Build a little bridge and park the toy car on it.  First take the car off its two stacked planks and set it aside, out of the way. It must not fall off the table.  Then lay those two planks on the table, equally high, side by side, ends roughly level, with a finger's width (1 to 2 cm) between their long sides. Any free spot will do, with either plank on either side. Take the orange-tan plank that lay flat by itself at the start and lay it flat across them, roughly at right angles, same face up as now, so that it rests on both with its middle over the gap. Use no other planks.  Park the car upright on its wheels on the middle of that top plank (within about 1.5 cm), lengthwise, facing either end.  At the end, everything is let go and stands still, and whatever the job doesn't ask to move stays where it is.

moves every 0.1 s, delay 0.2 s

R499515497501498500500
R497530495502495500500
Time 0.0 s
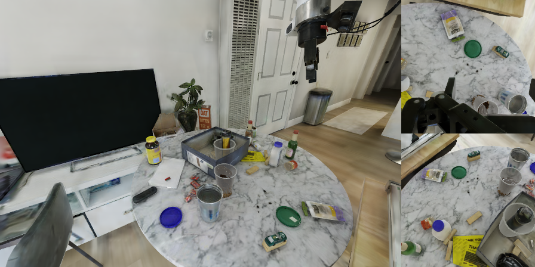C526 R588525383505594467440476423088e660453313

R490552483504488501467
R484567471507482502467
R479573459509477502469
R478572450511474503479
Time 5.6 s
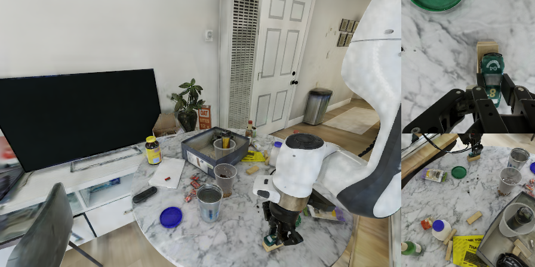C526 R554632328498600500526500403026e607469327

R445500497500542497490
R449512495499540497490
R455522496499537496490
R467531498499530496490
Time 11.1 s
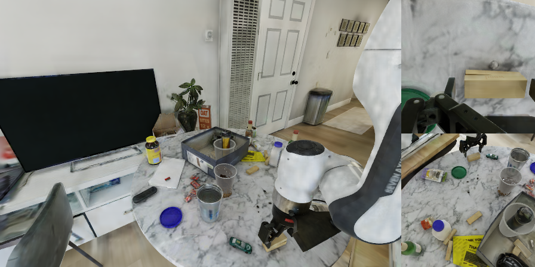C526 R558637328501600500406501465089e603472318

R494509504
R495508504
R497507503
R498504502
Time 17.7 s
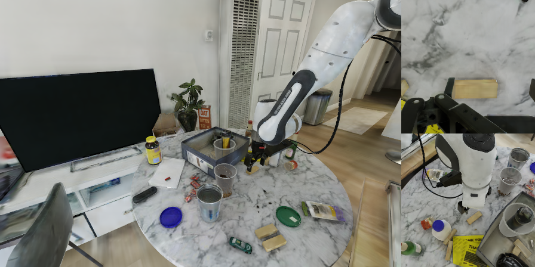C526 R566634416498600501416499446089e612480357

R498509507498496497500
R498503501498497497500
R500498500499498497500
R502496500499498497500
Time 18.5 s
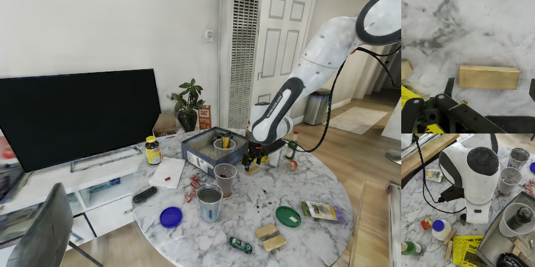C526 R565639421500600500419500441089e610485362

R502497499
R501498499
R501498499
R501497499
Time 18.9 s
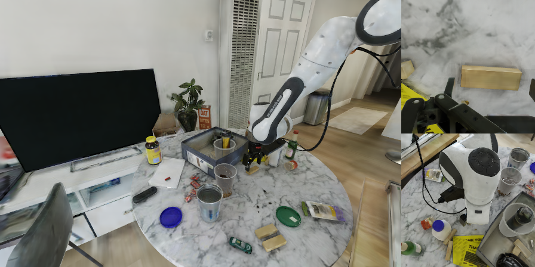C526 R565639421501600500419500441089e611485362

R501498499
R501498499
R501499498
R501499498
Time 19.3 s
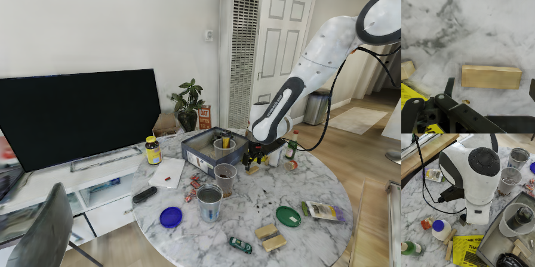C526 R565638422501600500419500442089e611485362

R501500498
R501500498
hold
hold
hold
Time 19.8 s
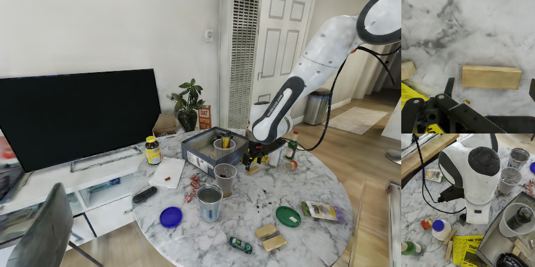C526 R565638421501600500419501442089e611485362

hold
R499506500500503501500
R499513500500505501500
R498517500500504501500
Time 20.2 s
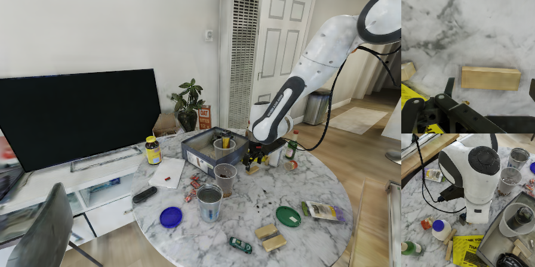C526 R566638421501600500419501442089e611485362

R497521501500503501500
R496519503
R495517504
R493513506502501502500
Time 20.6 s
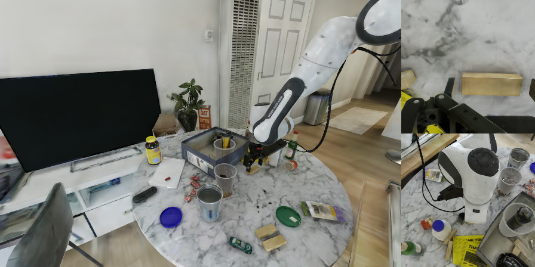C526 R567640419502600498417501444089e610486362

R492511507502501502500
R492510508502501502500
R492510508502501502500
R493510507
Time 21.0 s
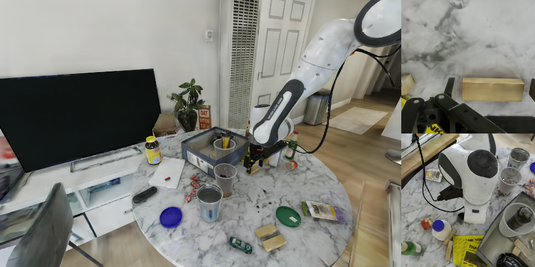C526 R567641419502600499417501444089e610487363

R495508505
R497505503
R498501501
hold
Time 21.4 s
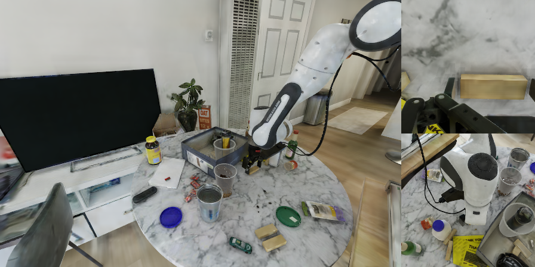C526 R565644421501600500416501445089e609489363

R500497500
R501497499
R502498499
R502498498
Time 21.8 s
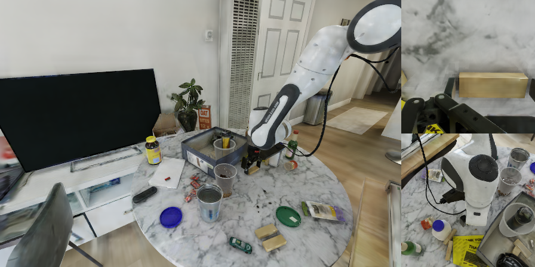C526 R565644421501600500416501445089e608489364

R502498498
R501498498
R501498498
R501498498
R502498498
R502498498
R502498498
R502498498
R501498499
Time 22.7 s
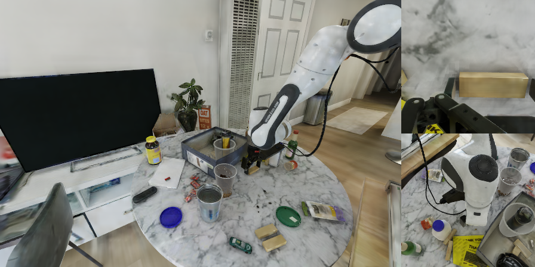C526 R565644421501600500417501445089e608489364

R501498499
hold
hold
R500500500500500500460
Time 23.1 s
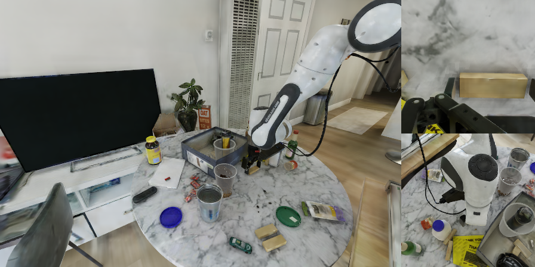C526 R565644421501600500417501445089e608489363

R500500500500500500460
R500500500500500500460
R500500500500500500460
R500490495500497500460
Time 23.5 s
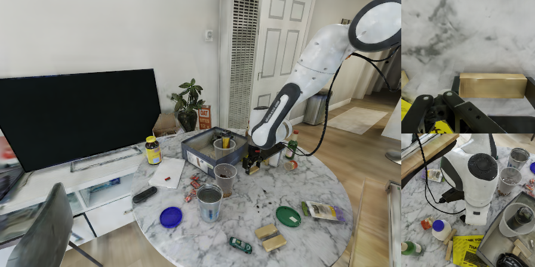C526 R565643421501600500417501445074e609488363

R499480491500493500460
R496474468500483500460
R493472447499475500490
R492475427499469500490
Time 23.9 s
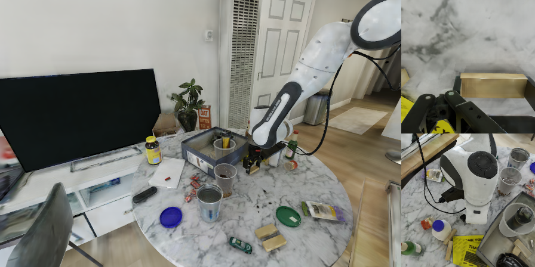C526 R565641419500600500420500440074e609486361

R492479417500466500490
R493482415501465500490
R493485416502465501490
R493487417502466502490
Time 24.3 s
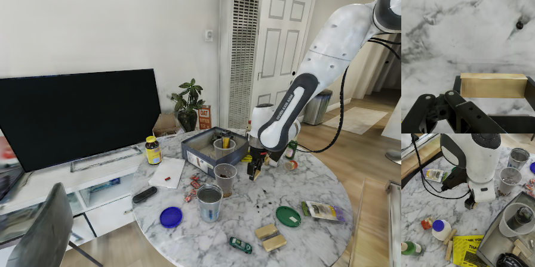C526 R562635397501600498442499418074e611478353

R492488419502466502490
R491489420502466502490
R490490420502466502490
R488492422502466503490
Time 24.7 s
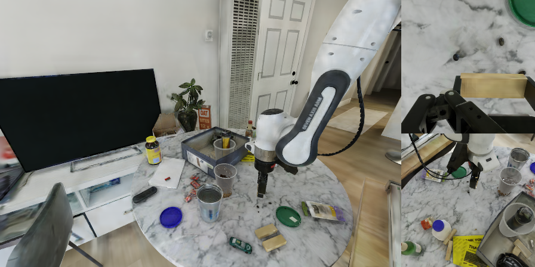C526 R560633371502600498473499404074e611472343

R488495424501466503490
R488498432501468503490
R488501439501470503490
R489507455501475503490
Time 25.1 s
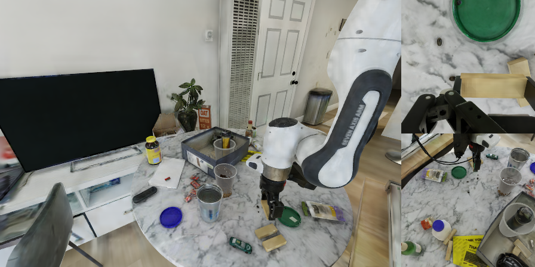C526 R558633347503600499507499400074e610470335

R489513466500478503490
R491518482500486503490
R491523494500492503490
R492520500500496503490
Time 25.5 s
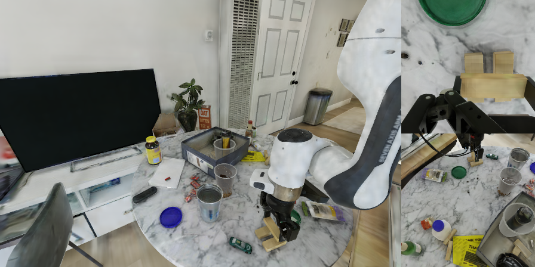C526 R557634334502600500529499404074e607470330

R490515502500497502490
R488510501500497502490
R486507501501498503490
R487505501501498503490
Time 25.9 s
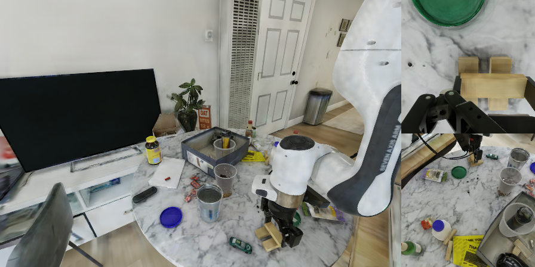C526 R558638333503600499531499405074e604472330

R488505501501498503490
R490505500
R493505500
R496504499
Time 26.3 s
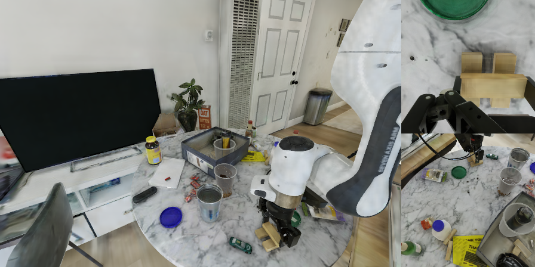C526 R556638334500600500534500406074e603473330

R498502499
hold
hold
R501498500
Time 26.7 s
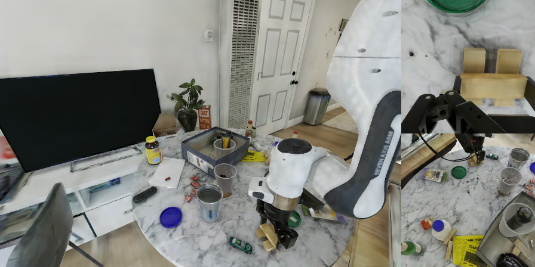C526 R554639334500600500533500406074e602474330

R501498500
R501498500
R501498500
R501498500
R501498500
R501498500
R501498500
R501498500
R501498500
R501498500
R501498500
R502498500
R502498500500500499515
R502498500500500499515
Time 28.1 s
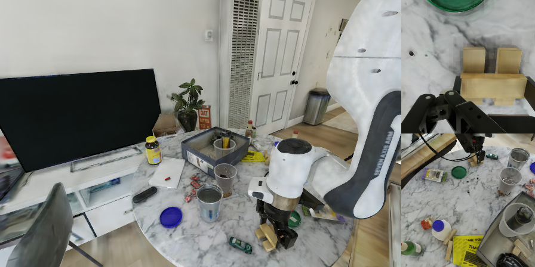C526 R554639334500600500533500405074e602474330

R499488500500503499515
R497478499499506499509
R481473495499520499467
R466471491499533499467
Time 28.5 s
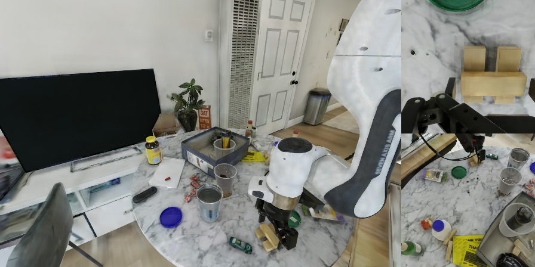C526 R553637334499600501531501405089e603473329

R452478487499541499469
R443487483499545498479
R445500482499542498488
R450510485498539497500
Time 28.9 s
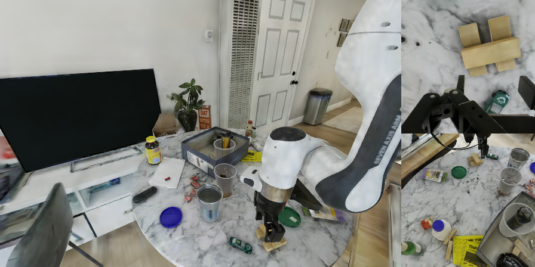C526 R543629332498600501497501400058e606470326

R464522491498531497500
R474530495498524497500
R485529499499515497500
R491524499499509497500
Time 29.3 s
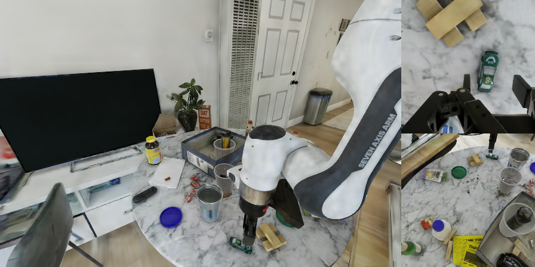C526 R531628328498600501464500407055e603472322

R494518499499505498500
R495513498499503498500
R495511498499502498500
R496511498
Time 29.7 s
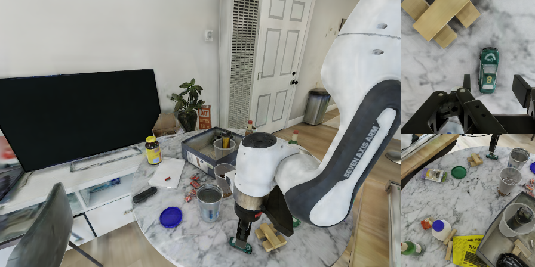C526 R530631328499600501459500409055e599475322

R497511498
R498509499
R499505500
hold
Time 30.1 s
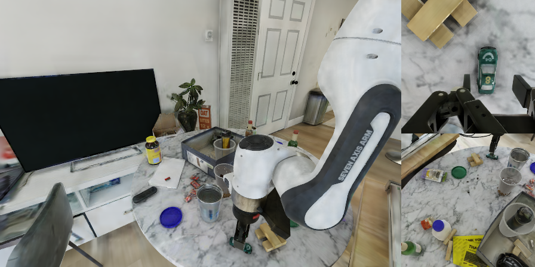C526 R529634328500600500457500410055e598477322

hold
R501497500
R502498500
R502498500
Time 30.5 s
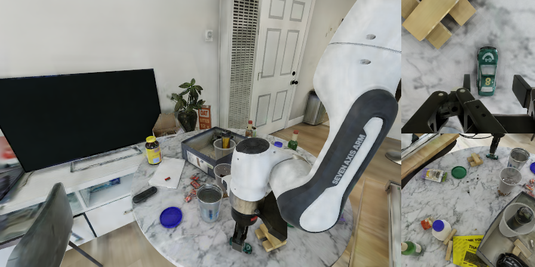C526 R528635328501600500456500410055e596478322

R502498500
R502498500
R502498500
R502498500
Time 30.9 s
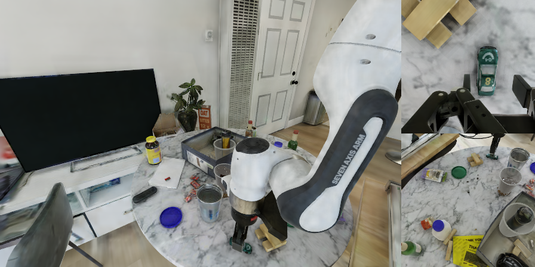C526 R528635328501600500457500410055e596478322

R502498500
R502498500
R502498500
R502498500
R501498500
R501498500
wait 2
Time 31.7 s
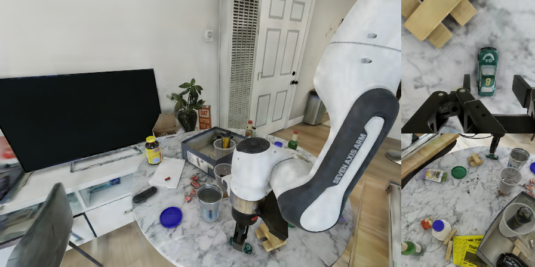C526 R529634328501600500457500410055e597477322

R500509501
R501517501
R500523501
R498527501
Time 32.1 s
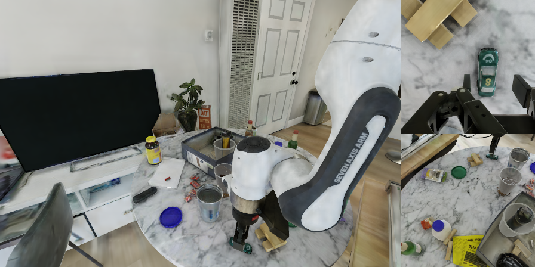C526 R529634328501600500457500410055e597478322

R495524500
R492519501
R489514501
R488511501500500503500
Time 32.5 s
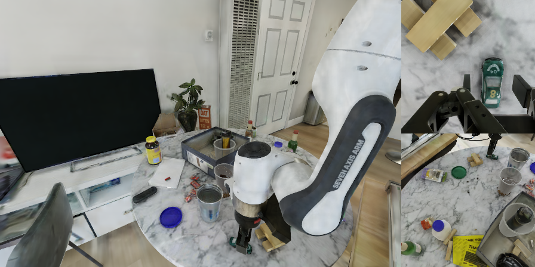C526 R532638328503600500457501410055e595479322

R488510501500500503500
R488510501500500503500
R491510501
R494509500
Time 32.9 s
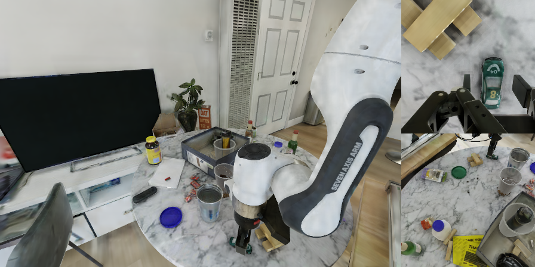C526 R530639328502600500457501410055e594480322

R497505500
R498502500
hold
R500497500
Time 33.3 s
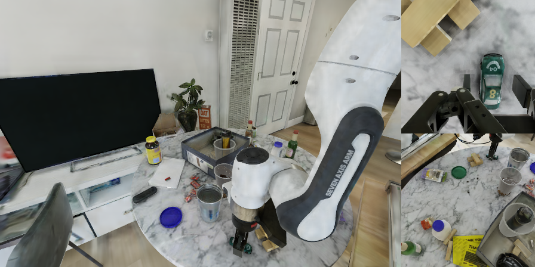C526 R529642328500600500457500410055e592482322

R501497500
R502497500
R502498500
R502498500
R502498500
R502498500
R502498499
R502498499
R502498499
R502498499
R502498499
R502498499
R502498499
R502499499
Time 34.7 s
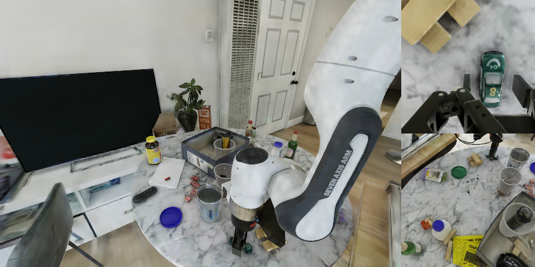C526 R528641328500600500457500410055e592482322

hold
R501500499500500500460
R500500500500500500460
R500500500500500500460
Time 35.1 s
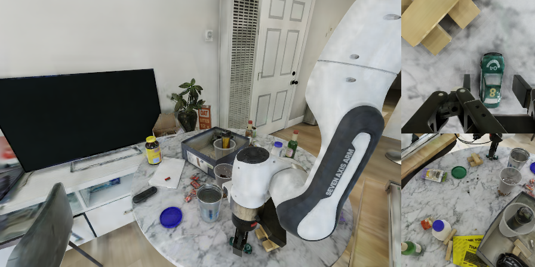C526 R529641328500600500457500410053e593482322

R499500500500500500460
R499499500500500500466
R499499500500500500474
R502489501500503500475
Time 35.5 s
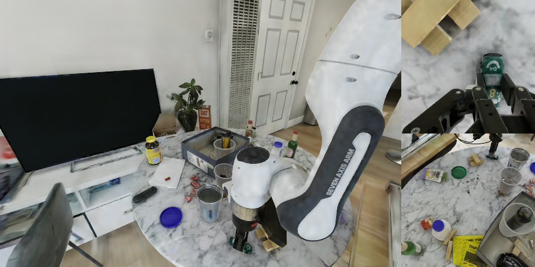C526 R529641328500600500457500410026e593482322

R504478501500506500475
R521469505500520500490
R537463508500533499490
R552464512500542499490
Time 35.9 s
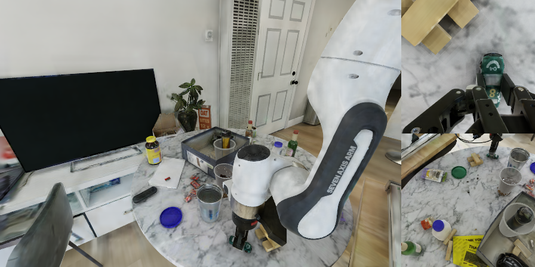C526 R529638328499600499453499412026e596479322

R560467512501545498490
R558475510501543499490
R552483508501541500490
R538497505501534501490
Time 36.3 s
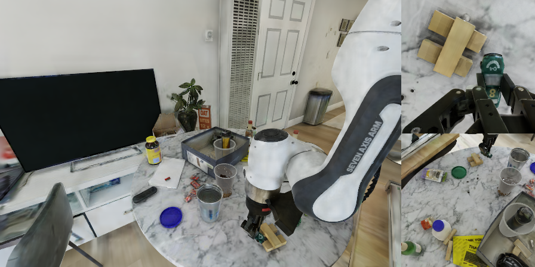C526 R544630332501600499422500438026e604471321

R526508504502528501490
R513515503502519501490
R503518503502511502490
R496515503502507502490
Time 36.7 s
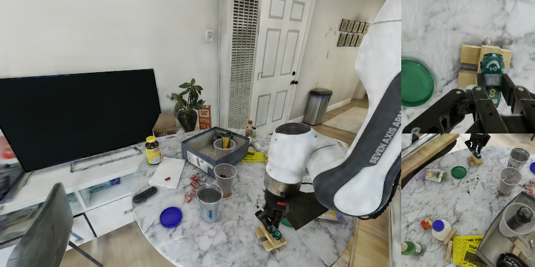C526 R555629333502600498407501462026e609467320

R494512502502504502490
R493509502502504501490
R492507502502503502490
R491506502502503502490
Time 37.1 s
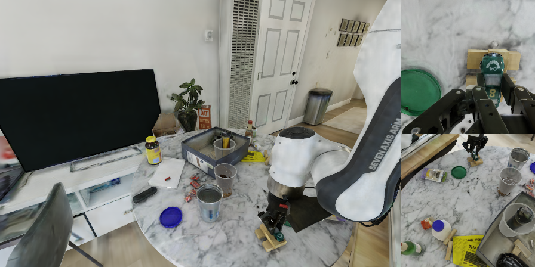C526 R557632334502600498406501465026e607468320

R491506502502503502490
R493506501
R494505500
R496503500
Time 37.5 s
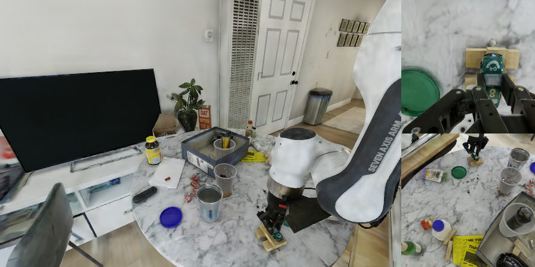C526 R556632334500600499405500467026e607469319

R497501501
hold
R500499502
R501499502
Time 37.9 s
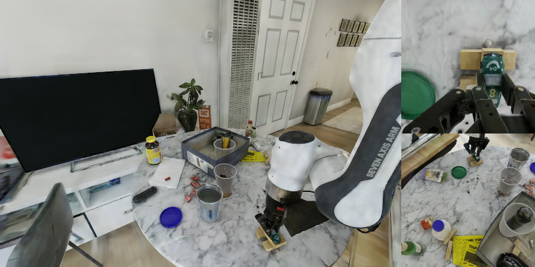C526 R554633334500600500405500468026e605470319

R502499501
hold
hold
R502499499
R502499499
hold
hold
R502499500
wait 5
R500498500500499500530
R500498500500499500530
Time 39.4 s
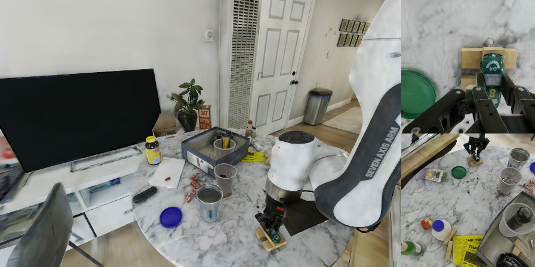C526 R555633334500600500405500468026e605470319

R500498500500500500530
R500498500500500500521
R500487500500500500513
R500476499
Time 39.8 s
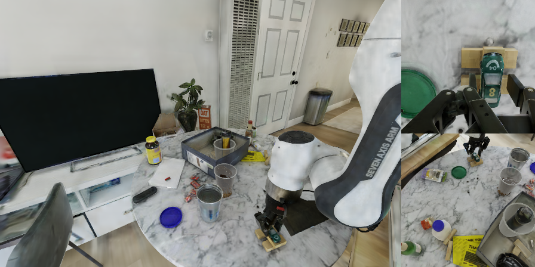C526 R554633334500600500405500468051e606469319

R501459499
R502445497
R503444496
R505448495498502499500
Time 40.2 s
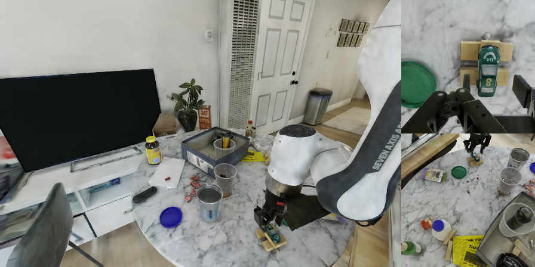C526 R553626335500600502406500466056e612465318

R506465495498502499500
R506481496498502499500
R505493497499503499500
R504500498500502498500
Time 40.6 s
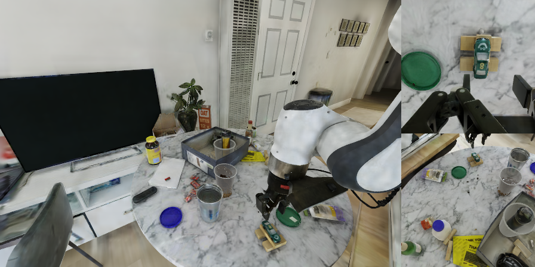C526 R554613335499600500406499466056e623459318

R502501498
hold
hold
hold
